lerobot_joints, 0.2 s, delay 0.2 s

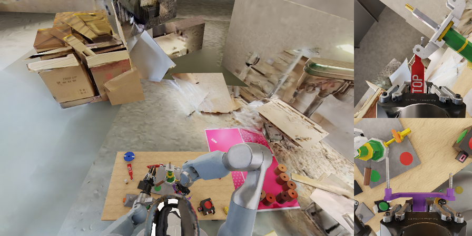R joints -103 -78 59 119 -128 -1 29, 320 -41 564, -8 19 -98, -67 -74 -9, 26. L joints 62 -51 12 -105 22 15 -32, 514 128 541, 98 -21 0, -12 -55 -83, 27. Camera -59 1 1676, 68 -3 -74, -1 -100 2
{"right_j1.pos": -103.4, "right_j2.pos": -78.4, "right_j3.pos": 59.0, "right_j4.pos": 118.6, "right_j5.pos": -127.9, "right_j6.pos": -1.1, "right_j7.pos": 29.1, "right_grip.pos": 25, "left_j1.pos": 61.7, "left_j2.pos": -51.1, "left_j3.pos": 11.7, "left_j4.pos": -104.7, "left_j5.pos": 21.7, "left_j6.pos": 14.9, "left_j7.pos": -32.1, "left_grip.pos": 26}

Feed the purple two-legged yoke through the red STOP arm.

{"right_j1.pos": -108.5, "right_j2.pos": -85.9, "right_j3.pos": 68.2, "right_j4.pos": 108.6, "right_j5.pos": -137.7, "right_j6.pos": -2.3, "right_j7.pos": 38.1, "right_grip.pos": 7, "left_j1.pos": 61.7, "left_j2.pos": -51.1, "left_j3.pos": 11.7, "left_j4.pos": -104.7, "left_j5.pos": 21.7, "left_j6.pos": 14.9, "left_j7.pos": -32.1, "left_grip.pos": 9}
